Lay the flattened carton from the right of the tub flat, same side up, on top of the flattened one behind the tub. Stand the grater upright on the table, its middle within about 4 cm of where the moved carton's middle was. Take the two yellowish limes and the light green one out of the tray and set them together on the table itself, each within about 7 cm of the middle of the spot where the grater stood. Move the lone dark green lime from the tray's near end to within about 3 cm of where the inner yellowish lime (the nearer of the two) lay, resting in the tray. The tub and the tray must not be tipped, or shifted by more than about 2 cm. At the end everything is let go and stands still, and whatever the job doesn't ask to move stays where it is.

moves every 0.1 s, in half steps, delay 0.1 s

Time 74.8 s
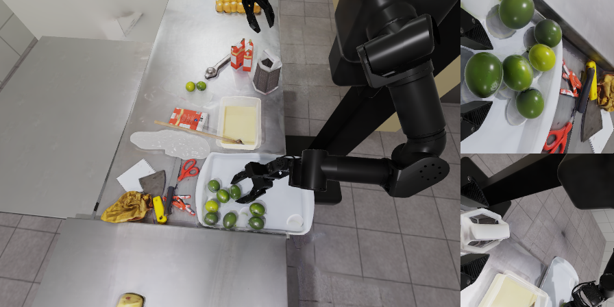C564 R536647468541564435415501447061e587612544 L499709309431571482475500597069e623634310

L500488500
L500476500
L498466498
L496464496
L498476496
L498476496
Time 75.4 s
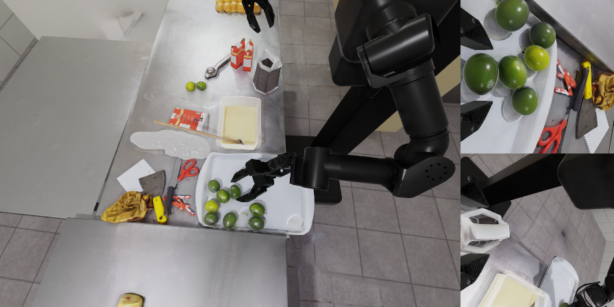C564 R536647468541564435415501447061e587612544 L499704310431571483475500597069e624632309

L500472498
L496464498
L496464498
L496476498
L498488496
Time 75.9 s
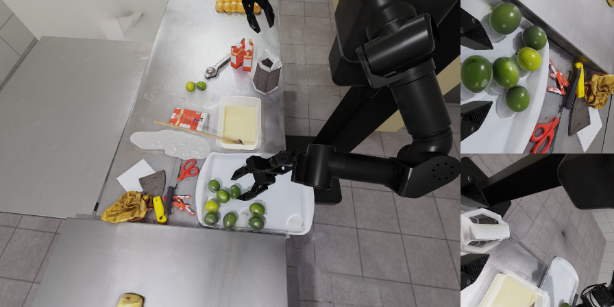C564 R536647468541564435415501447061e587612544 L499697310431571483475500597069e624630308

L500496498
L498496498
L498496500
L498496498
L498496498
hold
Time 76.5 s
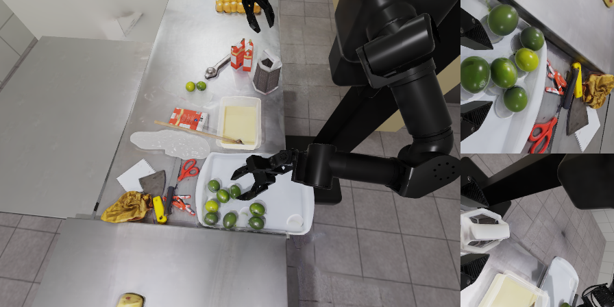C564 R536647468541564435415501447061e587612544 L499697309431570483475500597069e623631308

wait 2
L492498497502496502500e492504501
L469496484506482504500e474516502
L442494470511466507500e450532505
L423490459517454511500e428540509
L421492455521444509500e412540510
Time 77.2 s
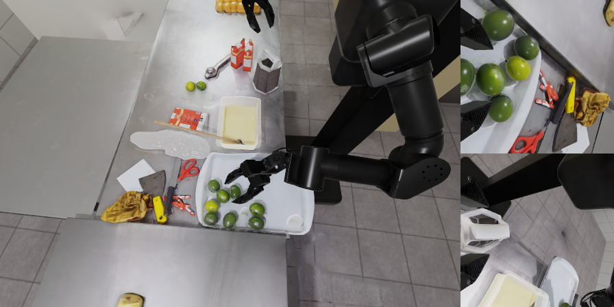C564 R536647468541564435415501447061e587612544 L491697303434570473455492589069e615634309

L429496453520440501500e400534511
L440498464522444495500e396526511
L450496473520450495500e406516510
L465494484516462493500e424508507
L478496493510478495500e450502505
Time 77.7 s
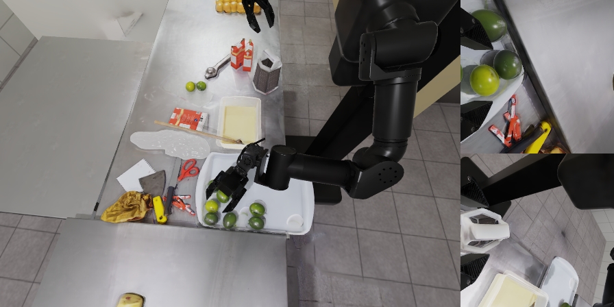C564 R536647468541564435415501447061e587612544 L481698294456579458418484556069e597640311

L486494497504492500500e478500501
L494498500
hold
hold
hold
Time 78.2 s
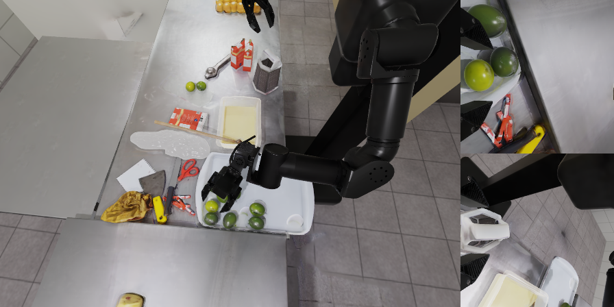C564 R536647468541564435415501447061e587612544 L479697294457580458417483552069e592641311

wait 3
L498512502500500500494
L496524502500500500494
L496530504500500500495
L496532506
L494532506
L494532506
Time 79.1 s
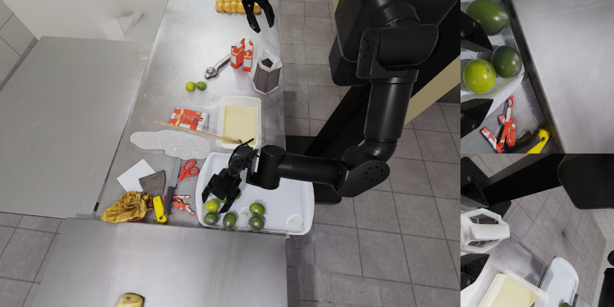C564 R536647468541564435415501447061e587612544 L478704294457580457417483553064e591642313

L494530506
L494530506
L496520506
L498514506
L496510504
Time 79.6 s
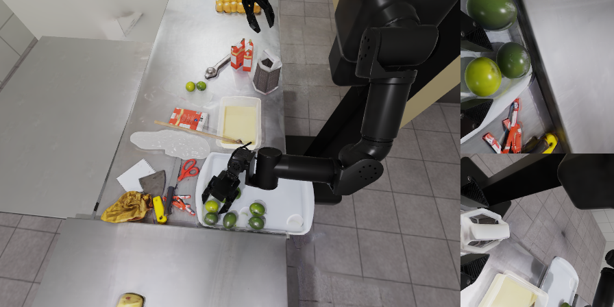C564 R536647468541564435415501447061e587612544 L477709295457580457416483552064e589644315

L498508504502500500475
L498504502502500500475
L500502502502500500481
L502504502500500500489
L502504502500500500489
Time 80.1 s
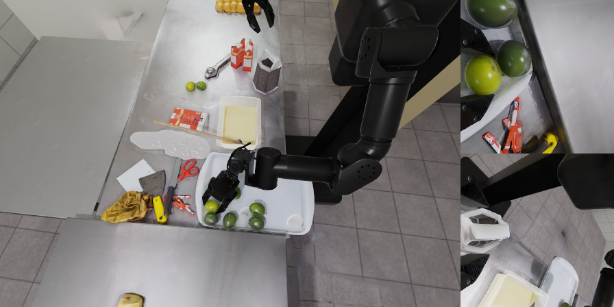C564 R536647468541564435415501447061e587612544 L477710295457580458416483552051e589644315

L502504502500500500489
L502492502
L502480502
L500470502
L496462496
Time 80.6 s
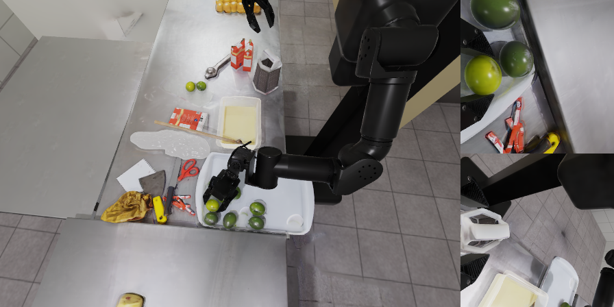C564 R536647468541564435415501447061e587612544 L478708296458581458416483552051e589644315

L496470496
L496470494
L498466496
L496460496
L496462496
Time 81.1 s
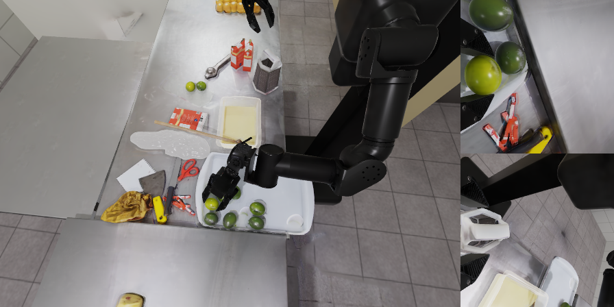C564 R536647468541564435415501447061e587612544 L478701296458581458416483552051e590642313

L498470496
L498482496
L498492496
L498494496
L498494496
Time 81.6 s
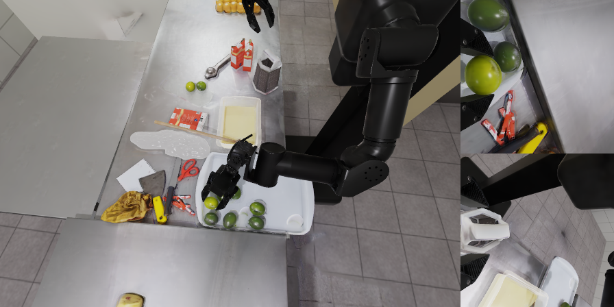C564 R536647468541564435415501447061e587612544 L477698295458580458416483552051e590641312

L498494496
L498494496
L498494498
L498496498
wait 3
L492490533504508500490e496502502
L478468620512528499490e488504507
L472432718518554501490e479508513
L486402781516574503490e471512520
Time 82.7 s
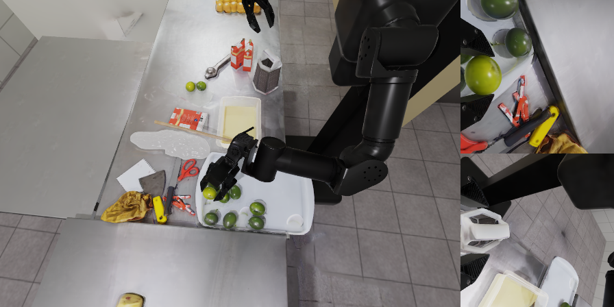C564 R536647468541564435415501447061e587612544 L475692317452583472428480566051e588642313

L514384780511578507490e467512520
L533390732507570510490e471510518
L532422648503546510490e479506513
L514464561500518506490e490504507
L505494518
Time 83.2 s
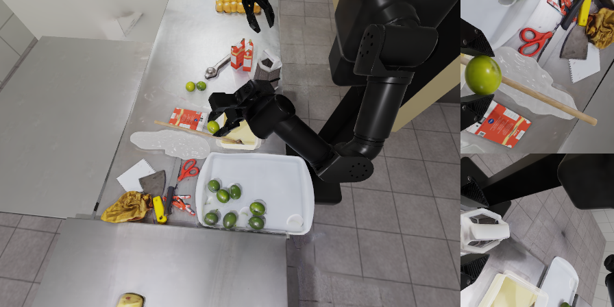C564 R536647468541564435415501447061e587612544 L480671363441581502467474591051e583643316

L502502506
L500502506
L500502504
L502502504
L502502504
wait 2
L493506509502502500490e496500502
L474520530504508502490e483506515
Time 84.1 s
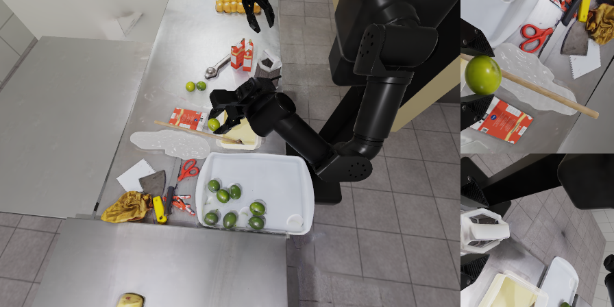C564 R536647468541564435415501447061e587612544 L480671365441581503468474591051e581644318

L450536563504516506490e466514532
L432550601507524508490e447518550
L427560635507534508490e432518565
L430566663503542508490e421512575
L446568682499548508490e415502582
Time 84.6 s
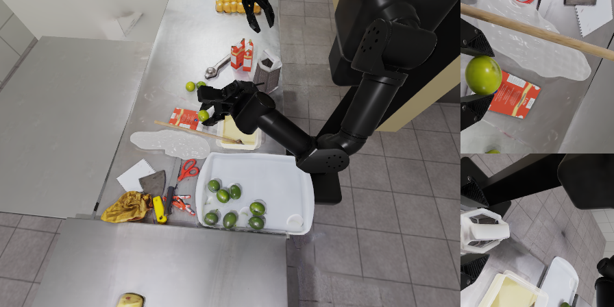C564 R536647468541564435415501447061e587612544 L465686391439577520493469595051e569647329

L464568685494554506490e413492584
L483564671488556503490e415482582
L495556645484552503490e423474577
L499544612484544503490e436472564
L503534574486534501490e451474549
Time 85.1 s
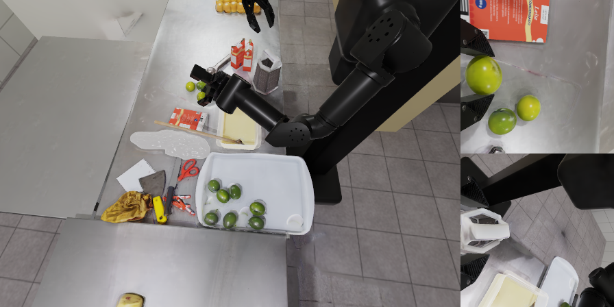C564 R536647468541564435415501447061e587612544 L462704429451579538537479591051e552644346

L501518540490520501490e470480532
L497502516496508500490e487490513
L496498504
L496498500
hold
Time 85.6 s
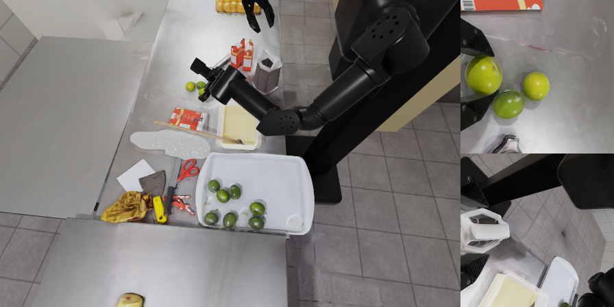C564 R536647468541564435415501447061e587612544 L462706434455580539545483588051e547642352

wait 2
L498510500
L498522500
L502528500
L504522500
L504516500
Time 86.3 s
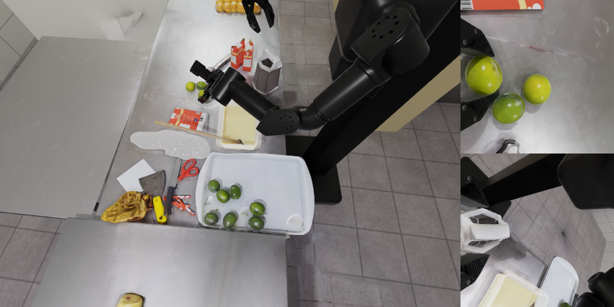C564 R536647468541564435415501447061e587612544 L462709434455580539545483588051e547642352

L502514500
L504510500
L504506500
L502502500500500500514
L502502500500500500513
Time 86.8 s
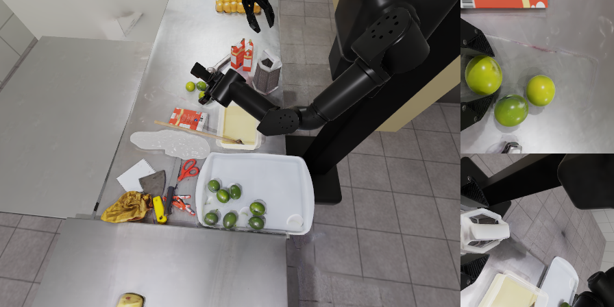C564 R536647468541564435415501447061e587612544 L462711434455580539545483588052e548642353

L502502500500500500510
hold
hold
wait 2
L502490498
L502478494
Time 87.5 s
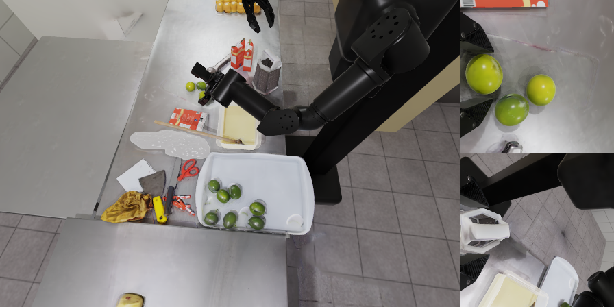C564 R536647468541564435415501447061e587612544 L462711434455580539545483588062e548642352

L499470492
L497468488
L497466490e491488483
L495466490e491486483
L493472488
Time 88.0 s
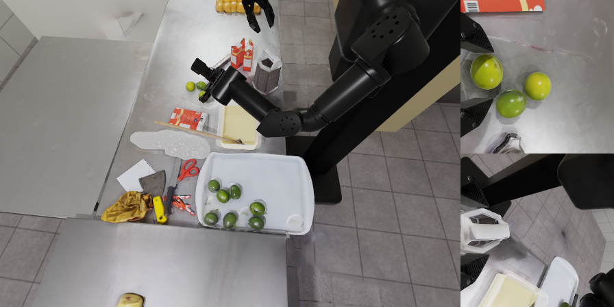C564 R536647468541564435415501447061e587612544 L463704433455580539545482588062e547641350

L496486494
L496494496
L496496496
L496496496
L496496496
L496496498
L496498498
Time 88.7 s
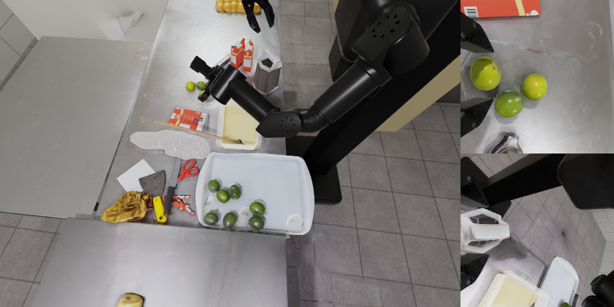C564 R536647468541564435415501447061e587612544 L463702432455580539545483588062e546640348

hold
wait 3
L504466496502504500500e493490488
L519392483504520500500e479466459
L530328468502532504500e470442438
L522342465501528508500e474446446
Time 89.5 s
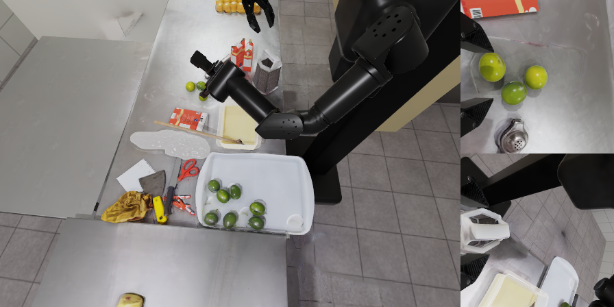C564 R536647468541564435415501447061e587612544 L469685430463580546556480581062e545636344

L505420478499512508500e488472473
L499482492
hold
L504502502
L502502502
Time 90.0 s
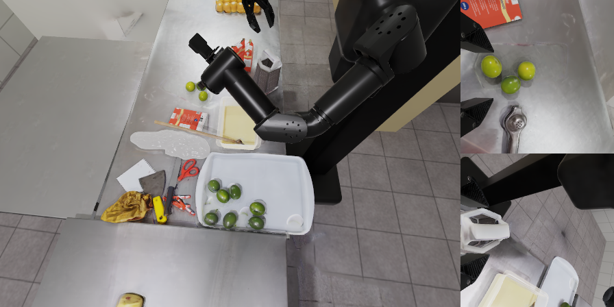C564 R536647468541564435415501447061e587612544 L469675427462579548560482578062e542631338

hold
hold
hold
hold
hold
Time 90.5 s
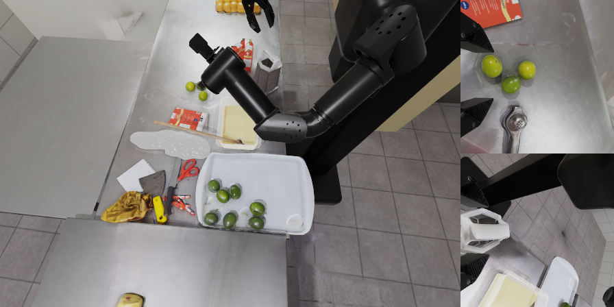C564 R536647468541564435415501447061e587612544 L469675427462579548560482578062e542631339

hold
hold
hold
hold
hold
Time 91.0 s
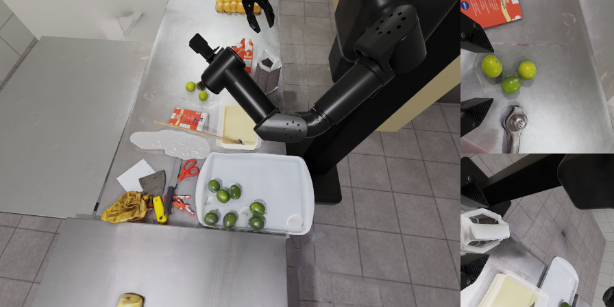C564 R536647468541564435415501447061e587612544 L469675427462579548560482578062e542631339

done
